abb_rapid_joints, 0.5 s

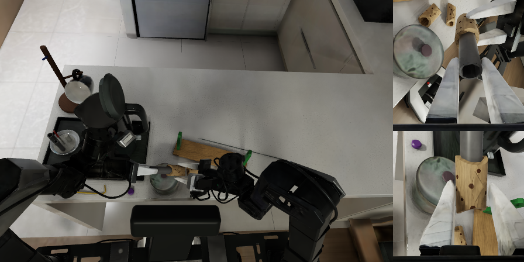R joints 41 114 -18 -69 22 -46, 255 -21 147, 36 83 -42, 86 -12 50, 34. L joints -32 102 -32 -29 -41 -24, 245 62 186, 15 -86 -50, -50 -50 71, 23. Camera -5 -3 871, 48 -9 -87, -2 -100 9
T_ROB_R: MoveAbsJ [41.4,114.2,-18.2,-68.9,22.4,-45.6], vmax, fine, tool0;
T_ROB_R: g_MoveTo 33.9;
T_ROB_L: MoveAbsJ [-32.1,102.0,-32.3,-28.9,-40.9,-23.9], vmax, fine, tool0;
T_ROB_L: g_MoveTo 22.6;

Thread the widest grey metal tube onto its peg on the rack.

T_ROB_R: MoveAbsJ [41.2,114.2,-18.1,-68.6,22.4,-45.6], vmax, fine, tool0;
T_ROB_R: g_MoveTo 31.9;
T_ROB_L: MoveAbsJ [-20.2,93.1,-39.5,0.1,-45.3,-7.4], vmax, fine, tool0;
T_ROB_L: g_MoveTo 11.9;
